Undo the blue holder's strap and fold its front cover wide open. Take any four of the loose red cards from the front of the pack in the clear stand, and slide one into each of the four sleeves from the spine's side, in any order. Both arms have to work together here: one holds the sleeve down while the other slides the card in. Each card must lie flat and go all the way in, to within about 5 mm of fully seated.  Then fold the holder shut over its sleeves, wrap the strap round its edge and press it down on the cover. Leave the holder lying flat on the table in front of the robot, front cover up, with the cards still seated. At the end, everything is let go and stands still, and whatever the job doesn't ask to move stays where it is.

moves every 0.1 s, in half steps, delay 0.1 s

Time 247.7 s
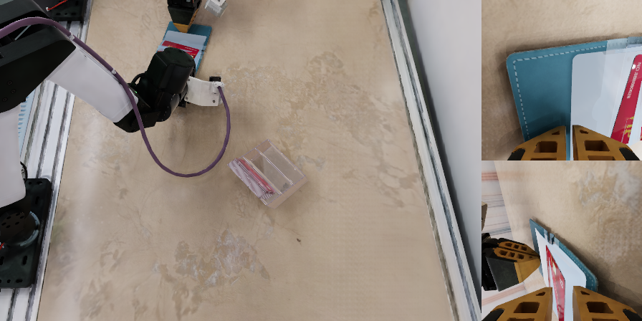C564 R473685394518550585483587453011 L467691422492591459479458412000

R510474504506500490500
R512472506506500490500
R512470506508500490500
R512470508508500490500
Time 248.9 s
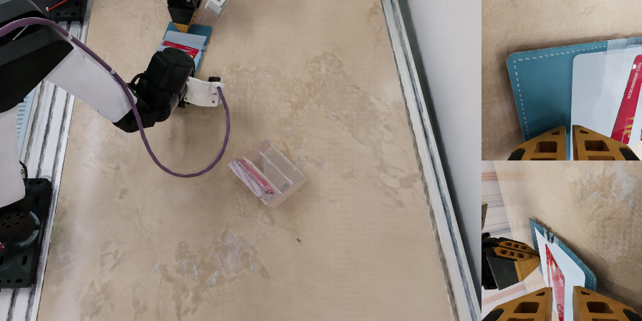C564 R473685394518550585483586453011 L467691422492591459479458412000

R510476506506500490500
R510478506506500490500
R510480506506500492500
R510480506506500492500
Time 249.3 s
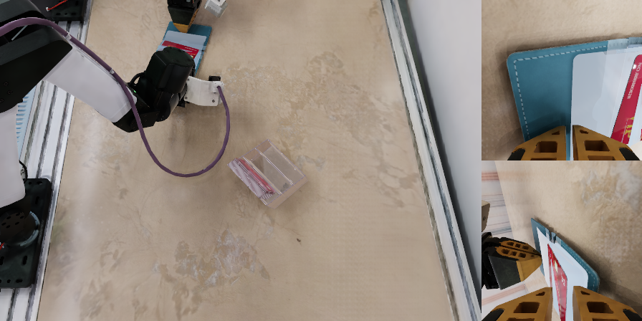C564 R473684394518550585484587453011 L467691422492591459479458412000

R506476504488500494500 L494500498492500504500
R502470502472498495500 L490500498484500508500
R500466502460498497507 L494498498478500508500
R500468506454498499507 L494498496472500507500
R490496502446496505506 L494496494472502507500
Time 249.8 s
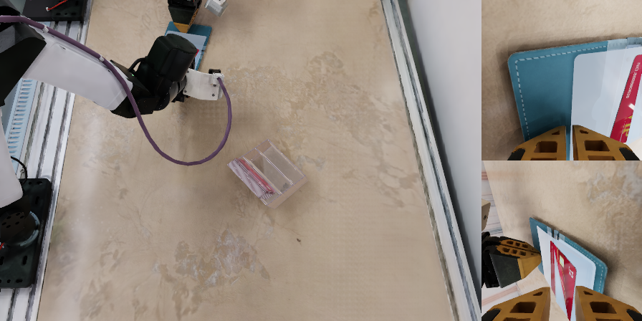C564 R473680393517559579484581443016 L467691422491589454481454414000

R482522492440498511500 L496496494472504507500
R482532488436500513500 L496496496474504506500
R484536490434500513500 L496496496474504506500
R484542494434502513500 L498496496474504504500
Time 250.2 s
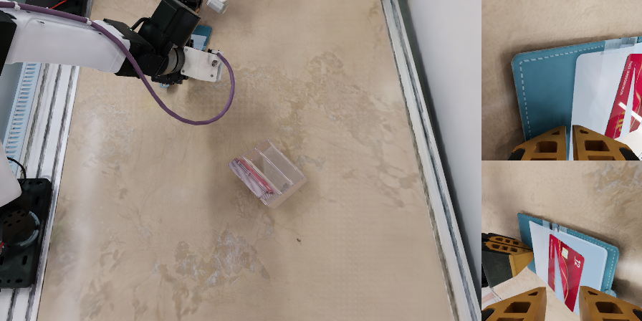C564 R472677395513576563482564426020 L467691422489582444484443420000

R484554490434504515500 L498496496474504506500
R484552482446504513500 L498496498480504504500
R486546480448506511500 L498496498488504502500
R488542484448506511500 L496496498494504498500
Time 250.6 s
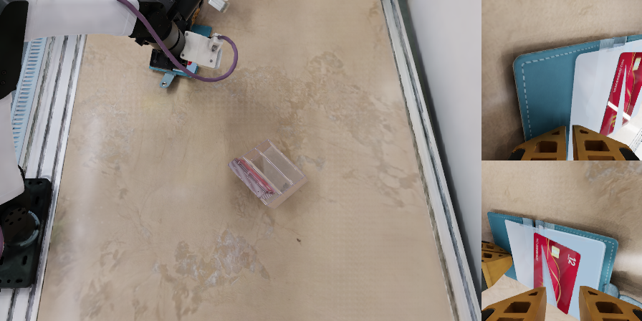C564 R470680396508590542480543412020 L467690421487575435486434426000

R492534492456504507500 L498496500
R492532490466504505500 L498498500
R490530482476506506500 L500500502500504498500
R496524486484506504500
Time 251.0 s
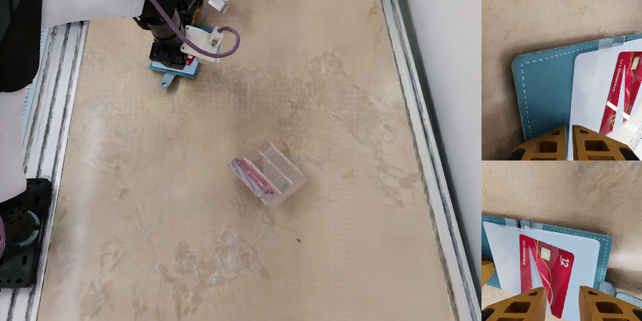C564 R469682397505596529480529407020 L467690421486574435485433427000

R502518498492504502500
R504518502494504500500
R504518502494504500500
R504518502494504500500
R506518502494504500500
R506518502494504500500
R504518502494504500500
R504518504494504500500
R504518504494504500500
R506518502494504500500
R504518502494504500500
R504518502494504500500
R504518502494504500500
R506518502494504500500
R506518502494504500500
R506516502494504500500
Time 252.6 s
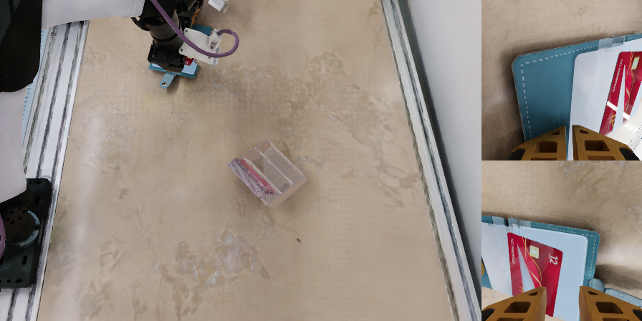C564 R468682395504596527479527406020 L467690421486574435485433427000

R506514504494504498500
R506514504494504498500
R506514504494504498500
R504514504494502500500
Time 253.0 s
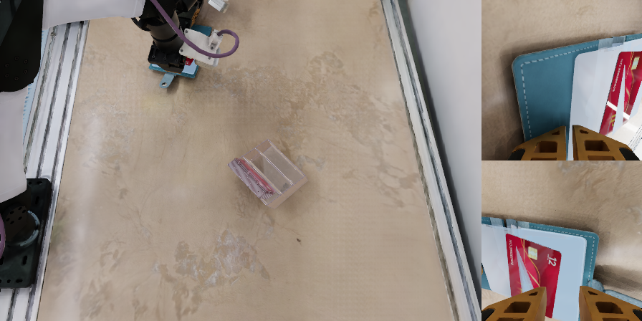C564 R468683395504596526479527406020 L467690421486574435485433427000

R504514504494502500500
R504514504
R504512504
R504512504
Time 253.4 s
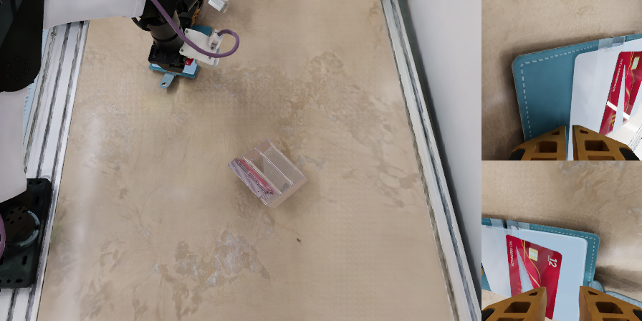C564 R469683395504596526479526406020 L467690421486574435485433427000

R504512504
R502514502
R502514502494502500500
R500512500
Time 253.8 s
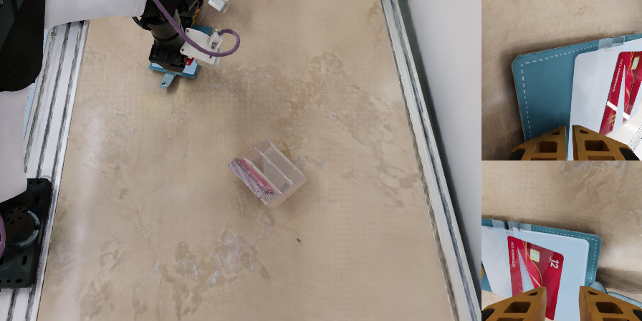C564 R469683396504597526479526406020 L467690421486574435485433427000

R500508502
R502508502
R502508502
R504512508498502498500
R508516514
R510518518498504498500
R512520520
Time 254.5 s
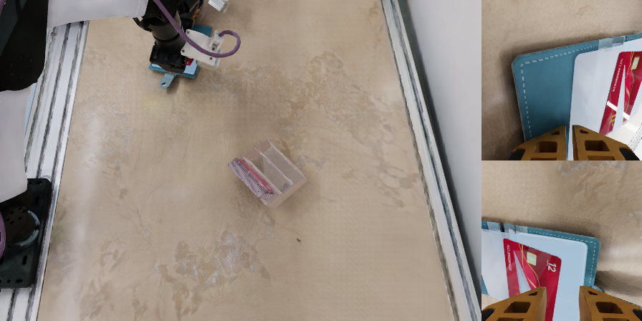C564 R469684396504597525479525406020 L467690421486574435485433427000

R510518520
R508514518
R508510514
R506508512
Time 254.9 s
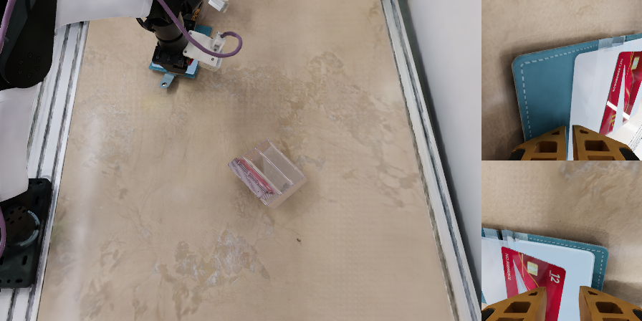C564 R470686397504597524478524406020 L467690421486574435485433427000

R504506506
R500506502498500498500
R500506502
R500506502
R502506504
R502506504
R502506504
R502506504
R502506504
R502506504
R502506504
R502506504
R500506502
R500506502
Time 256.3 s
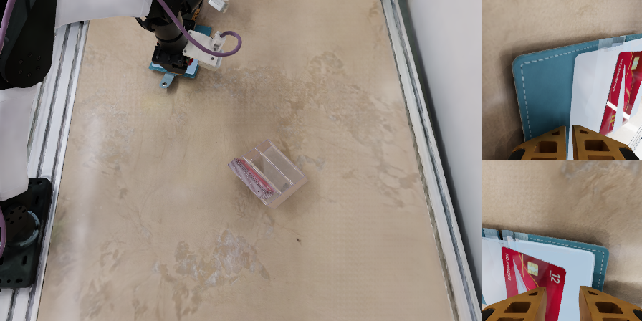C564 R470686397504597524478524405020 L467690421486574435485433427000

R500506502
R500506502
R500506502
R502506502
R502506502
R500504502
R500504502
R502504502
R502504502
R500504502
R500504502
R502504502
R502504502
R500508506498502500500
R500512508498502502500
R504512516
R504512520496504502500
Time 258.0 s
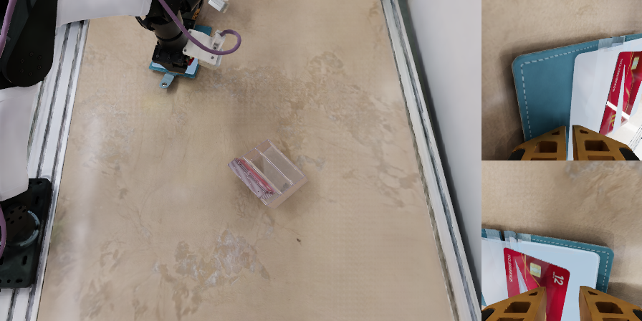C564 R470687398505597523478524405020 L467690421486574435485433427000

R504512522
R500510520
R496510510
R496510506494502504500
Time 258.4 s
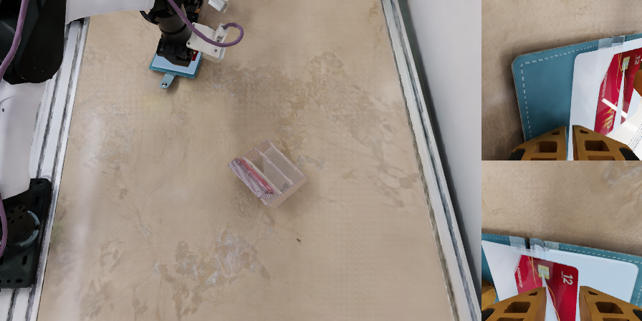C564 R472687403507597524478525406020 L467690421486574435485433427000

R496508506494502504500
R496508510
R494508504
R494508498
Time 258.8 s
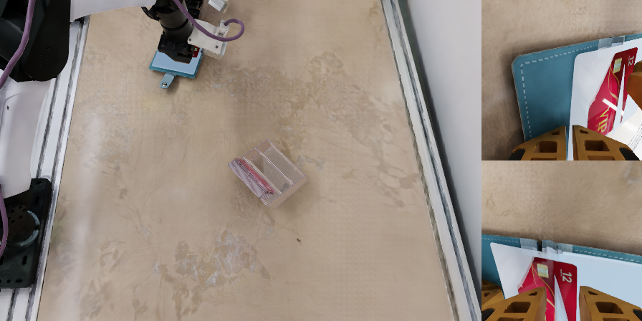C564 R472687405507597524478525406020 L466690421486574435485433427000

R492508494
R492506496498500504500
R494504498500498504500
R494504498
R494504498
R494504498
R494504498
R494504498
R494504498
R494504498
R494504498
R494504498
R494504498
R494504498
R494502498
R496502496
R496504496
R496504496
R496504496
R496504496
R496502498
R496504498
R496502498
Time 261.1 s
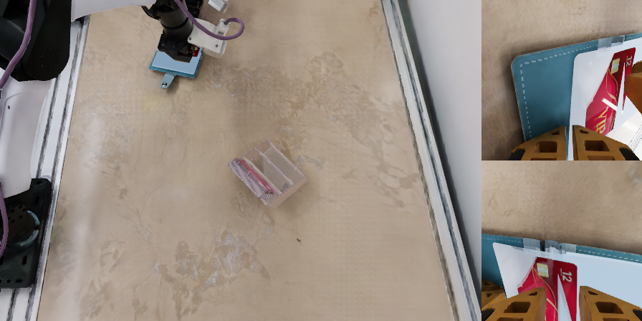C564 R472687406507597524478525406020 L466690421486574435485433427000

R496504496
R496502498
R496502496
R496502496
R496504496
R494506502498500502500
R492508508496502502500
R492508514
R490508520
R490508518
R490508518
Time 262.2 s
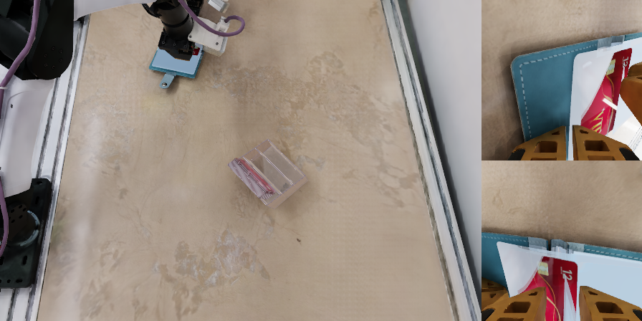C564 R472688408506597523479524405020 L466690421486574435485433427000

R490508518
R490508518
R490508512
R492508508
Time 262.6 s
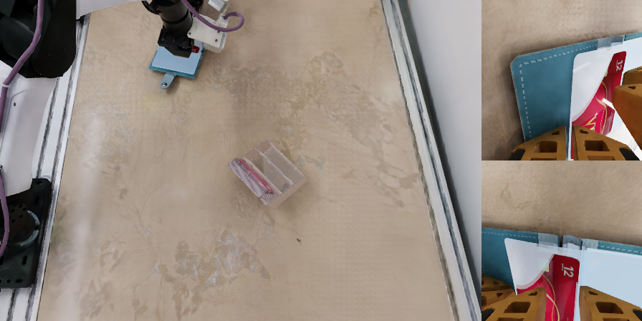C564 R471688409506597523479524405020 L466690421486574434485433427000

R492504510
R494502514502502500500
R494502512
R494502512
R494502512
R494502512
R494502512
R494502512
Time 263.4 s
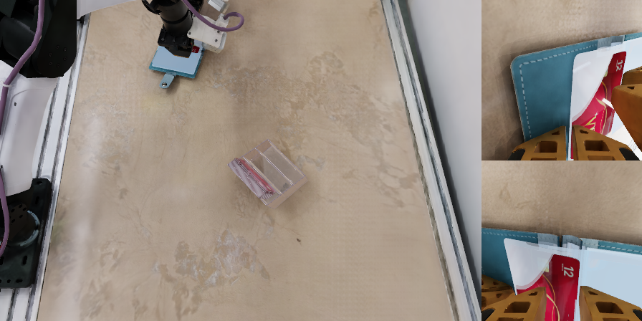C564 R471688409506597523478523405020 L466690421486574434485433427000

R494502512
R494502510
R494502508
R494502508
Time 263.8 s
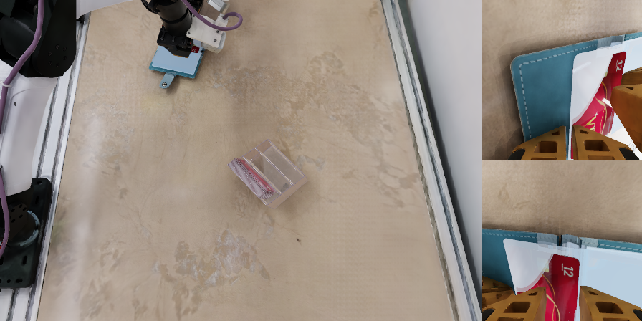C564 R471688409506597522477523405020 L466690421486574434484433427000

R494502508
R492492496502496502500 L500486502
R488484484502496504500 L500472502
R485470468502496504500 L500464502
R483456452500496506500 L500454502
R491450444518496500500 L502452500504500496500
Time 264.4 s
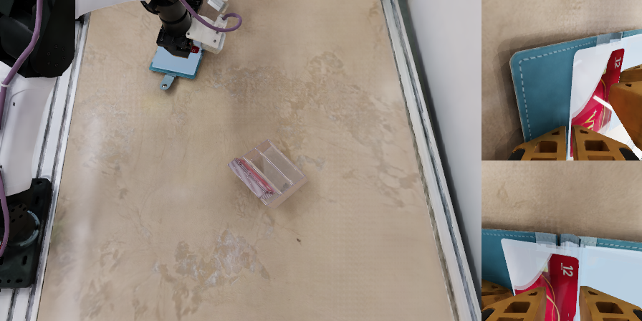C564 R470688409506597523477523406020 L466690421485574435485433427000

R503446442532496493500 L504450498506500494500
R513444440548496487500 L502456484518500486500
R535440457560500479500 L501466472530498481500
R543438469568498473500 L497472462538496477500
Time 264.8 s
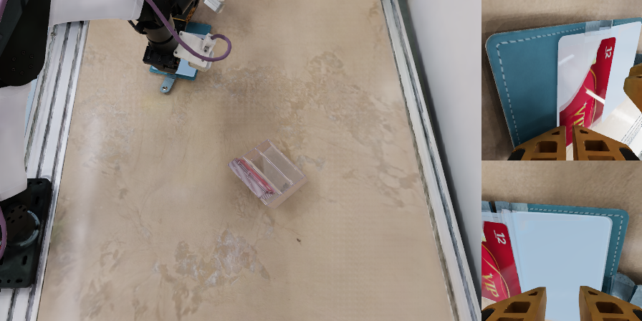C564 R464688398502595531476530408020 L463687419482577439484436425000

R540438481569498471500 L501480466540492477500
R540432497558496473500 L516486480532488479500
R540436495550496473500 L526484486526486478500
R538440495544498475500 L530482489522486476500
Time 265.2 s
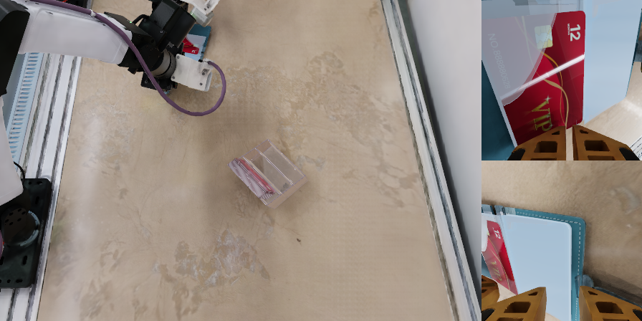C564 R465687392506585552477552418020 L458687413483587455479452415000

R536440489540498475500 L528476485520488476500
R534440487536500477500 L530472485516490476500
R532442487532500477500 L532472487512490476500
R530442491528500479500 L536470489508490476500
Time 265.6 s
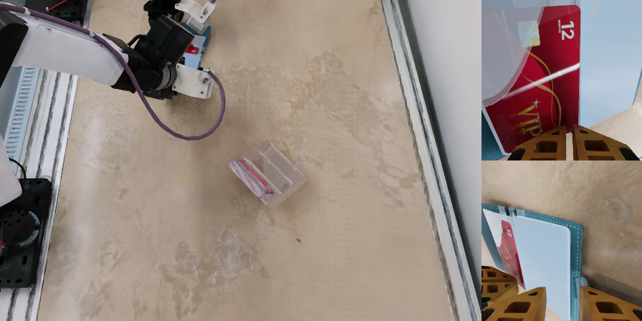C564 R466686391508577564478564426020 L457688410485593465478463410000

R530444495522500478500 L540466491502492476500
R530444497520500480500 L542466493498492476500
R530448497516502480500 L538468495496494480500
R530450497514502482500 L532470495494494482500
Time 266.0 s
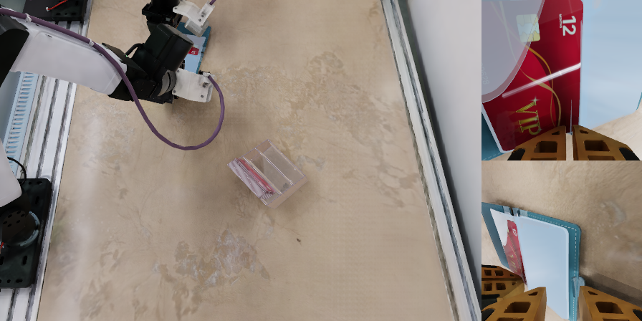C564 R466686390509574567479567429020 L456689410486594469479467408000

R530452497512502484500 L528470497494496484500
R528450497512502484500 L528470497494496484500
R528450497512502484500 L530470495494496484500
R528450497512502484500 L530470495494496484500
R528450497512502484500 L530470497494496484500
R528452497512502484500 L530470495494496484500
R526454498512502484500 L528470495494496484500
